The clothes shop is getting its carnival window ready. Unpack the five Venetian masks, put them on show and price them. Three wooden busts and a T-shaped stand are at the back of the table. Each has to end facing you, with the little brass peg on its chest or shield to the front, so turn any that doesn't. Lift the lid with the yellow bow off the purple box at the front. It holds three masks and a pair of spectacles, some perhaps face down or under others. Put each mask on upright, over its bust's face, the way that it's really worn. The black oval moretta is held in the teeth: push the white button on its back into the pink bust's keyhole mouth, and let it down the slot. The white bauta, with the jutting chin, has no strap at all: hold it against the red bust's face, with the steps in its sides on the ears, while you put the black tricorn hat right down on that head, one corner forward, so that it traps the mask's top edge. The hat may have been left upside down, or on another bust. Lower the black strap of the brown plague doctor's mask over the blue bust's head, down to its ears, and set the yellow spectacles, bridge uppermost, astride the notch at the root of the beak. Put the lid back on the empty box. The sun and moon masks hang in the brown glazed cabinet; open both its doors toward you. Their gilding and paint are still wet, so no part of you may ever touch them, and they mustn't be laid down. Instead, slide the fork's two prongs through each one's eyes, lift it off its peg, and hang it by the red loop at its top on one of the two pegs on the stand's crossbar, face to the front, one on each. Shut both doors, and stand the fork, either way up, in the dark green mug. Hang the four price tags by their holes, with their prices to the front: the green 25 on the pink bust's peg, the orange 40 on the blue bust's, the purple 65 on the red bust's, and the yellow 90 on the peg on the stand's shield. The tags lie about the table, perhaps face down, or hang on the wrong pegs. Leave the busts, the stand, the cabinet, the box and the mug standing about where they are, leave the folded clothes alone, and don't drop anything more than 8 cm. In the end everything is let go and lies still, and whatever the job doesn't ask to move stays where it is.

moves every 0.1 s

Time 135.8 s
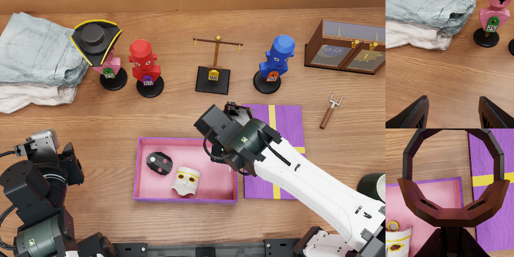C571 R528689304506595529599498485015 L429673301484556581598500520042

R509471524504492503490
R508471524504492503490
R510469527504493504490
R514466534504494504490
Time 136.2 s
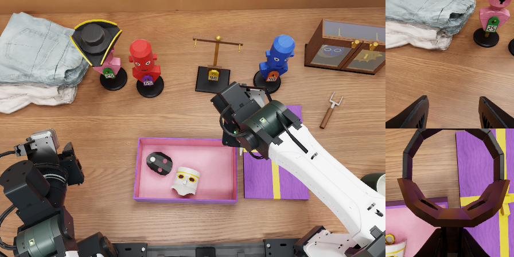C571 R534682313506594532599498488015 L429673301484556581598500520042

R509473526503493503490
R508477525503493503490
R510478526502493503490
R515474533503493503490
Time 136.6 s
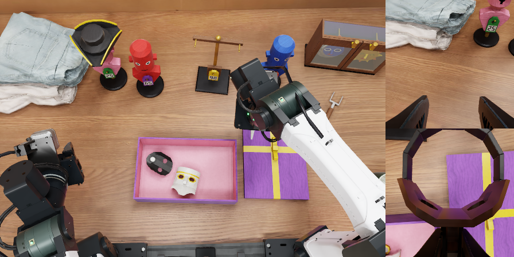C571 R539677319505594534599498489015 L429673301484556581598500520042

R516472536504493503490
R511476528504492502490
R511478528504492502490
R512477530503492503490
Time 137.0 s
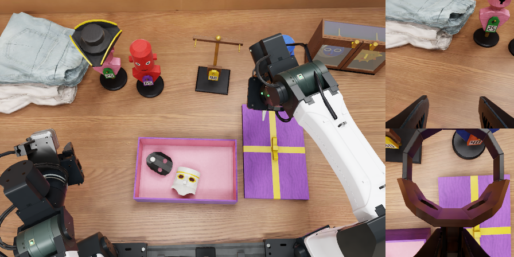C571 R546672330505593537600498492015 L429673301484556581598500520042

R516475535504493503490
R511479527504493503490
R511480527504493503490
R511480529504493503490
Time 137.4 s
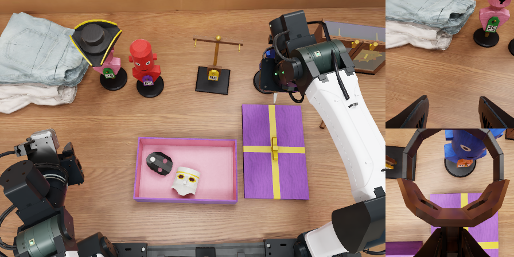C571 R552668340504592539600498493015 L429673301484556581598500520042

R514480532504494503490
R511483526504494502490
R508485522504493502490
R506487518504494503490
